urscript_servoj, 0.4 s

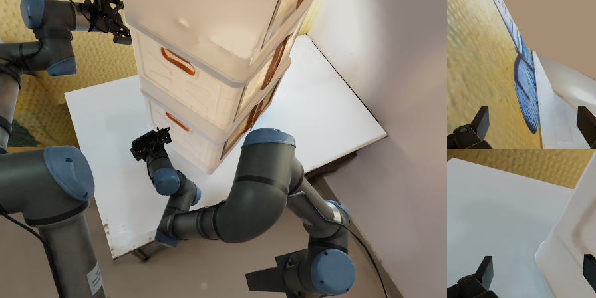R joints -29 -135 -107 20 46 14, 611 69 81, 86 14 -48, 29 -92 25, 87. L joints -89 -139 -49 -40 33 70, 882 38 370, 37 -84 -40, -88 -19 -43, 88. Camera 64 33 1002, 42 -23 -88, -24 -96 14
servoj([-0.5004, -2.3504, -1.8736, 0.3570, 0.8106, 0.2473]) # right
rq_move(0) # right
servoj([-1.5616, -2.4192, -0.8586, -0.6933, 0.5761, 1.2210]) # left
rq_move(0) # left

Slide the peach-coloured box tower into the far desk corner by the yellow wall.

servoj([-0.5409, -2.3583, -1.8474, 0.3550, 0.8159, 0.2393]) # right
